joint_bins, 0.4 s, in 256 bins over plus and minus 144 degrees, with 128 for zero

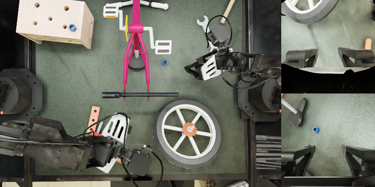R joints -21 -19 61 -6 15 49, 107 -186 64, 19 51 -84, 48 -79 -38, 57. L joints -20 5 12 5 54 3, -122 47 149, -6 -34 -94, -92 37 -8, 37. Camera -4 5 704, 1 -1 -100, -1 -100 1

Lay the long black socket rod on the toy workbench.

128 128 128 128 128 128 252 137 136 105 126 154 128 159
